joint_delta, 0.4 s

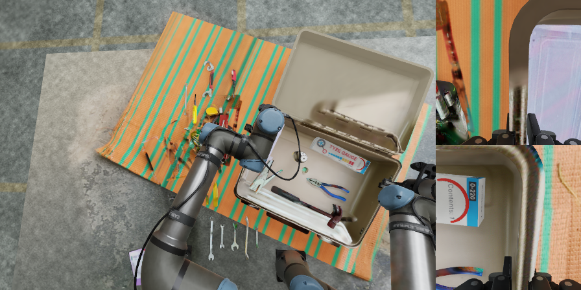R joints -118 -100 -107 -65 91 -6, 397 -634 150, 0 1 -100, -38 -93 -1, 16. L joints -112 -123 -74 -69 91 0, 622 -115 155, 8 -3 -100, -38 -93 0, 16. Camera 461 -1 981, 13 8 -99, 1 -100 -8

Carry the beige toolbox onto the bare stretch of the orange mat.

R497496498509497499484 L500496495507502499484
